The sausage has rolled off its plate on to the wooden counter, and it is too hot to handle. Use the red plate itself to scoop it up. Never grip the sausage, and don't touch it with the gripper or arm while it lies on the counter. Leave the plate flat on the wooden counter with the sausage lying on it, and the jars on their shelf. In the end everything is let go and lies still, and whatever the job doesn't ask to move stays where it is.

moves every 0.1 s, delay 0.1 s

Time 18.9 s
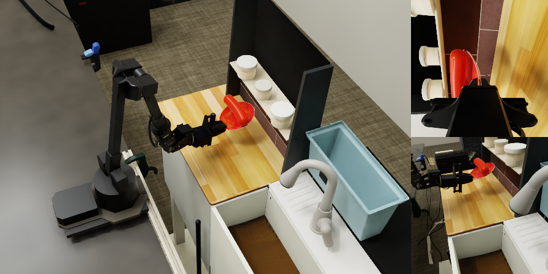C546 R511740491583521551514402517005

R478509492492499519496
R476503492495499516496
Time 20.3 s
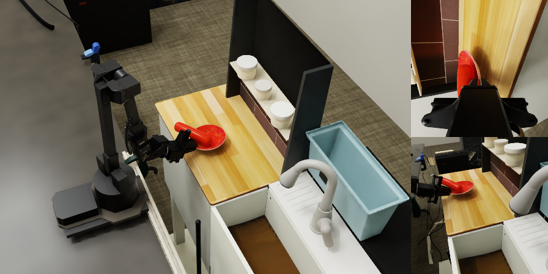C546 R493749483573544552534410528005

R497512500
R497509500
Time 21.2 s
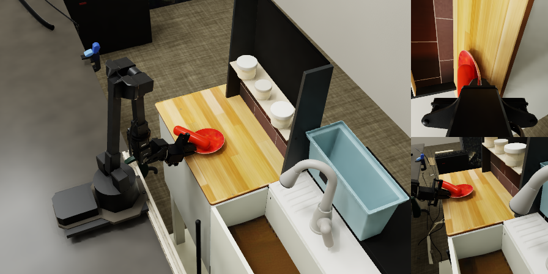C546 R492751483573546552536411529005

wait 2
R500498501503502504496
R500494502505504508496
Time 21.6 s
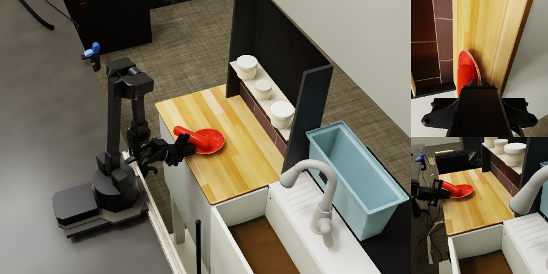C546 R492752483571548551541412526005

R500491503507505510496
R501487505508506511496
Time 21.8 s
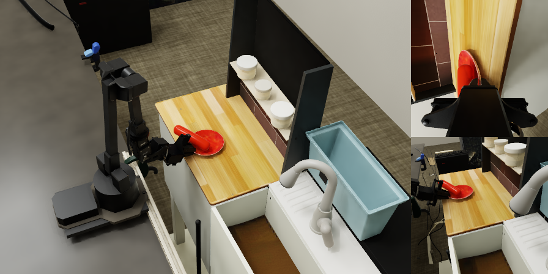C546 R491751483569552550549415520005

R501488505508506512496
R501487505508507512496
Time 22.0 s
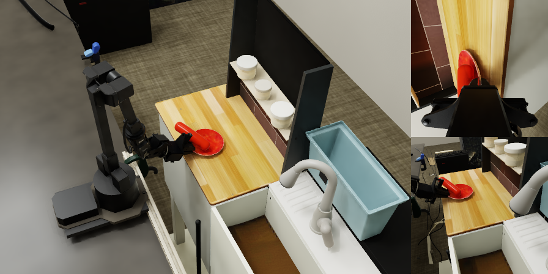C546 R491749483567555549556419514005

R502488505507508512496
R502488506507507512496
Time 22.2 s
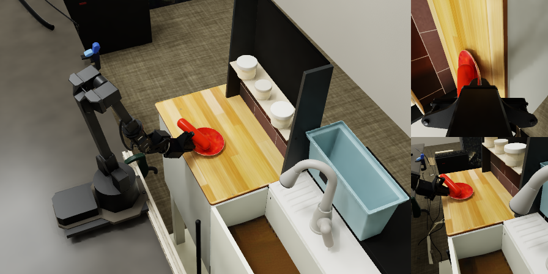C546 R491748484564561547567426506005

R502488506507508512496
R502489505505508512496
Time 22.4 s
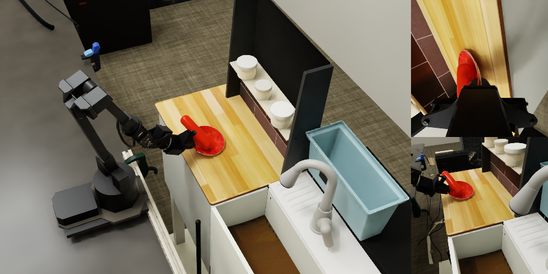C546 R492746484561565545573432499005

R501492504503504506496
R501495503
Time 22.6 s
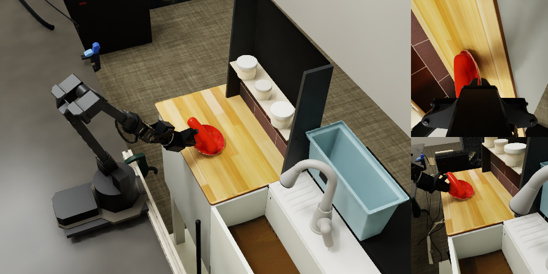C546 R492746485559567544576435496005

R501497502
R501497502
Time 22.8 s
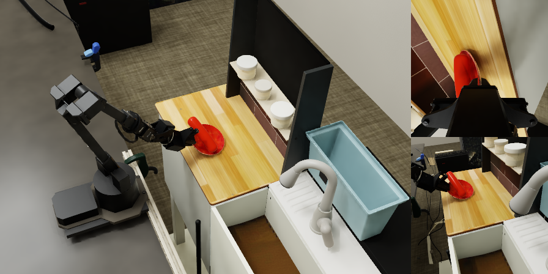C546 R492746485559567544576435495005

R501497502
R501497502
R501497501
R501498501
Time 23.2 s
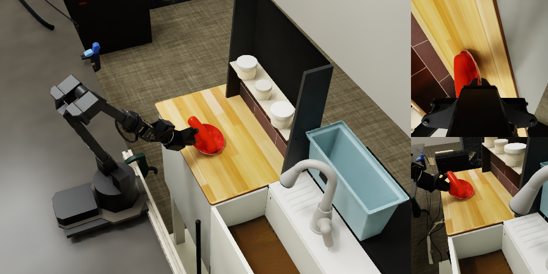C546 R492745485560567545576435495005

hold
hold
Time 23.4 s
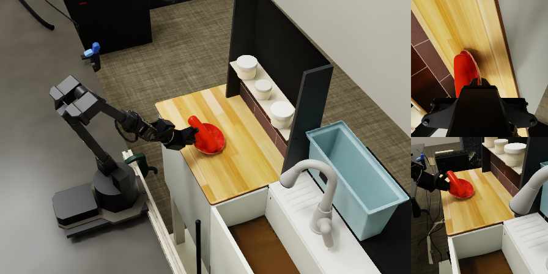C546 R492745485560566545576435495005

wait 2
R499502499499498497496
R499504498498495494496
R498507497495493491496
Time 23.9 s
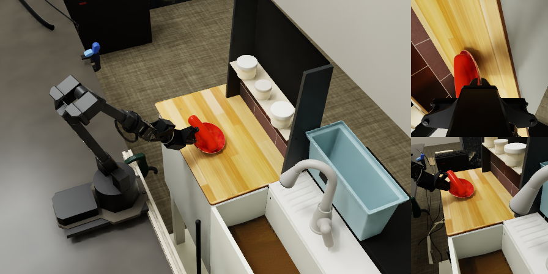C546 R493743486563561548571429499005

R498510495494493490496
R497512494493494491496
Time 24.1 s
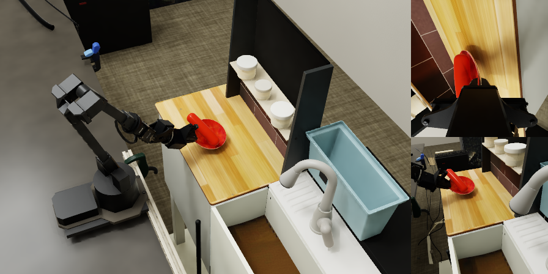C546 R493744486564559549566425503005

R497512494492494491496
R498512494492494491496
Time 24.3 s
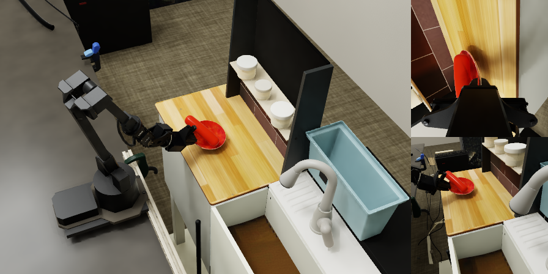C546 R492746486566556550559420510005

R498512493491494491496
R498512493491494491496
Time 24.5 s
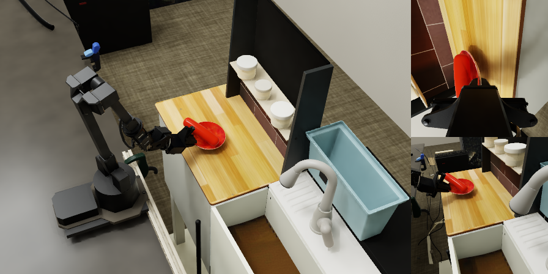C546 R492747485568553551552417517005

R498512493491494491496
R499512493493497494496
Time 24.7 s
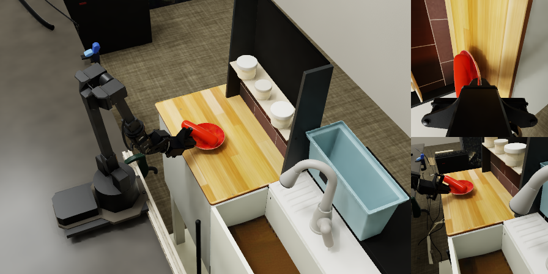C546 R492748485569550552545414524005

R498511494494498497496
R499510495496499498496
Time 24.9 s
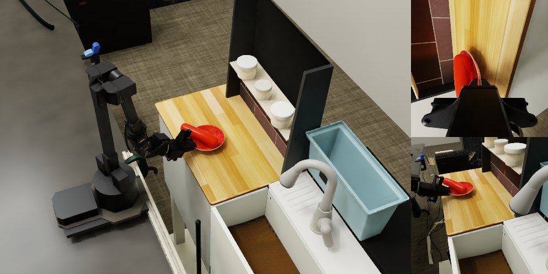C546 R492750485570550552541413527005

R499508495497499498496
R499507495
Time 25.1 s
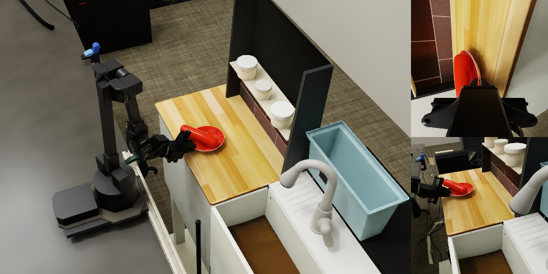C546 R492751484570549552539413528005

R499505496
R499503496
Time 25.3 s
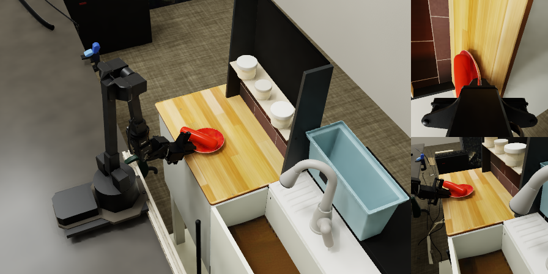C546 R492751484570549551539413529005

R499502497
R499502497
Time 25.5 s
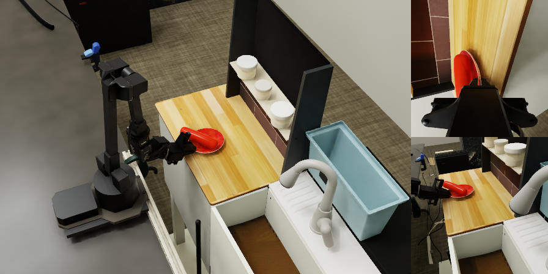C546 R492751484570549551540413529005

R499502497
R500501497
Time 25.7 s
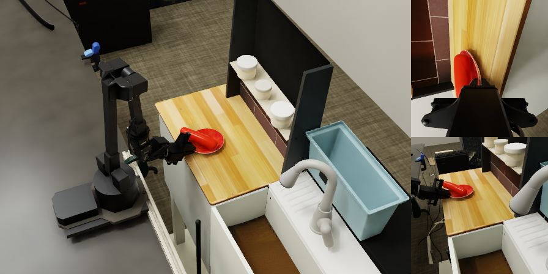C546 R492752484570549551540413530005

hold
hold
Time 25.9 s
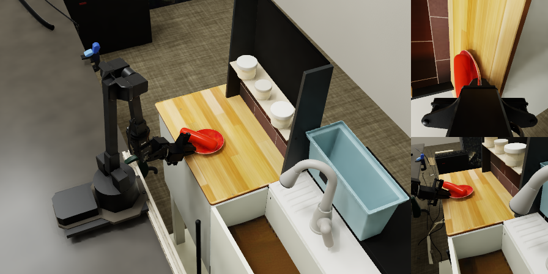C546 R492752483570549551539413530005

hold
hold
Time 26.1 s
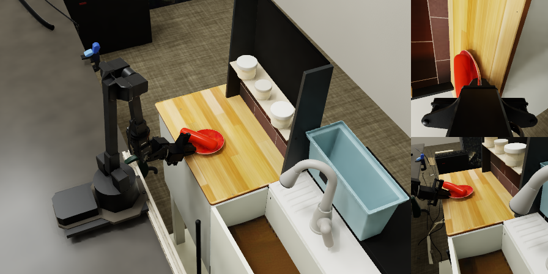C546 R492752483570549551539413530005

R500499500500500500514
R500498500500501500506
R499497499500500500511
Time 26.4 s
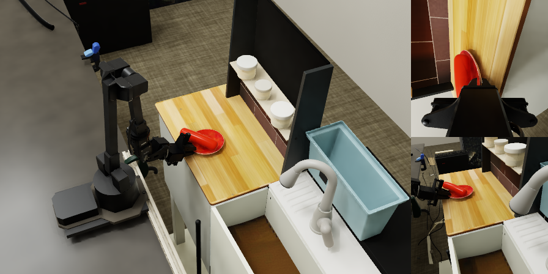C546 R492751483571548551539413529013

R497497499500500501506
R494496496499500502508
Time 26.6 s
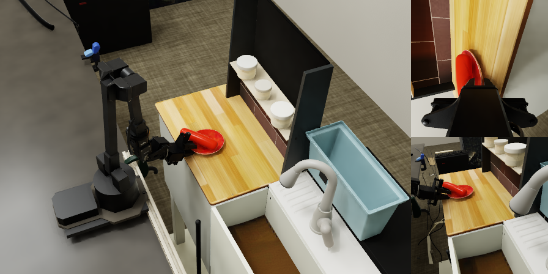C546 R491751483571549551539413530018

R491497494497500504500
R490493493497500505500
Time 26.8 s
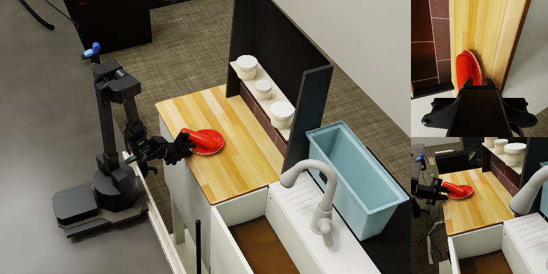C546 R490750482569552550542415531021

R491488495497499504500
R494480497497500504500
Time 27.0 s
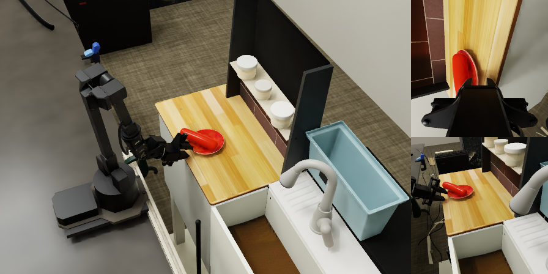C546 R488750480566558547546418535021

R497475499498500504500
R500469502500500501500
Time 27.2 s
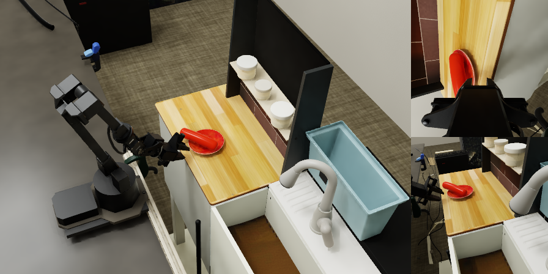C546 R486748478562565544551424540021

R503467504500500500500
R502478505
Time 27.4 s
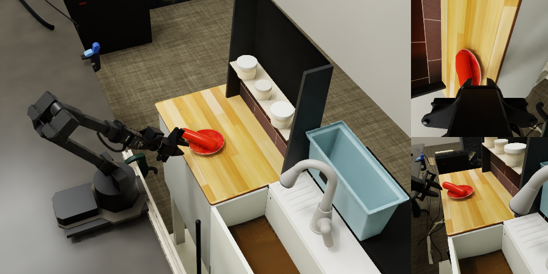C546 R486742478561567543552425541021

R502488504503500498500
R499497503
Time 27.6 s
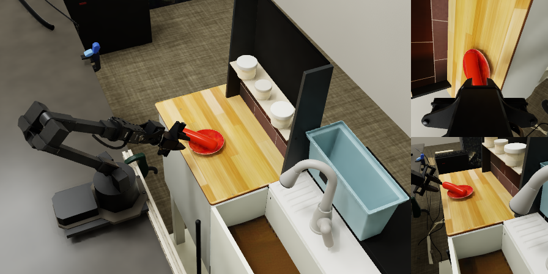C546 R487740479562565543551424540021

R499498502
R499498502
R499497502
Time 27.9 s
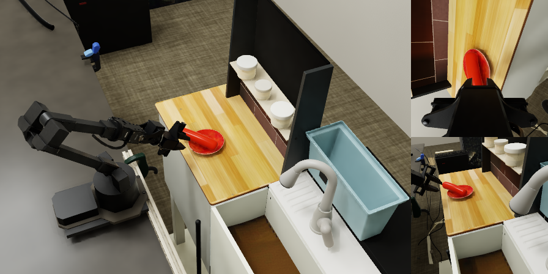C546 R487740479563565544551424540021

R500498502
hold
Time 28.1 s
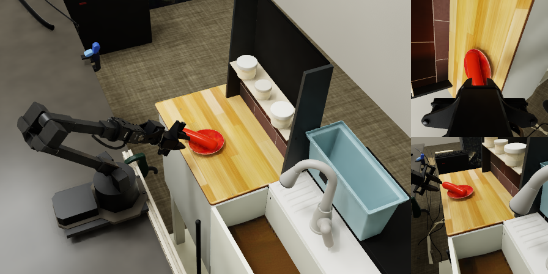C546 R487740479563564544550423540021

hold
hold
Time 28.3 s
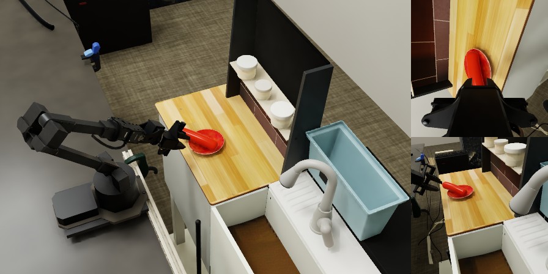C546 R487739479563564544550423540021

hold
hold
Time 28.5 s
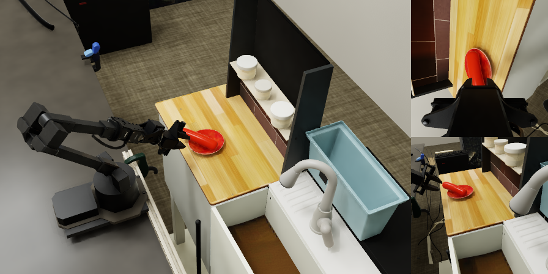C546 R487739479563564544550423540021

hold
hold
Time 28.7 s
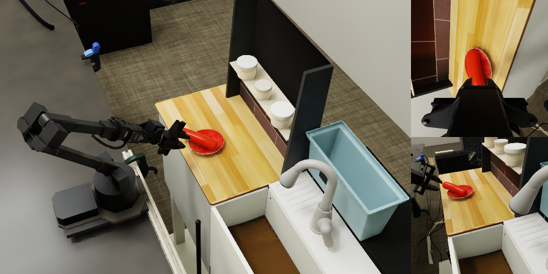C546 R487739479563564544550423540021

hold
hold
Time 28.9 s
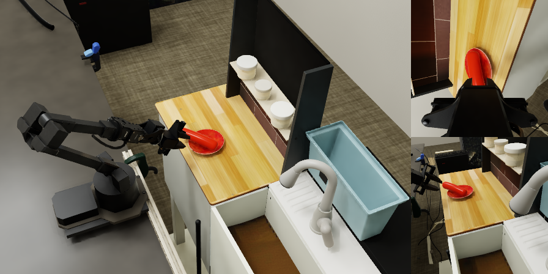C546 R487739479563564544550423540021

hold
hold
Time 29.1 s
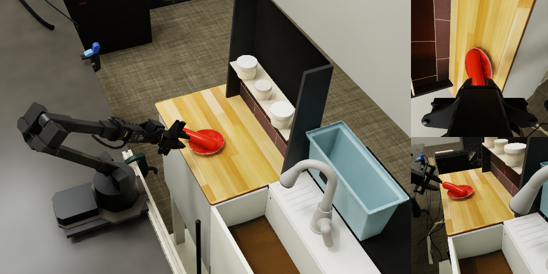C546 R487739479563564544550423540021

hold
hold
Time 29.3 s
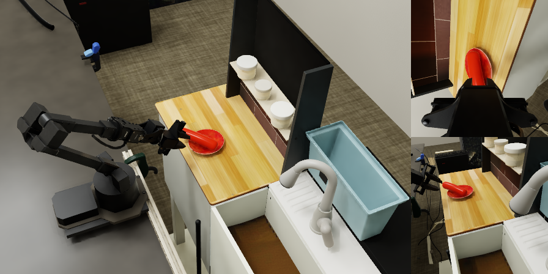C546 R487739479563564544550423540021

done
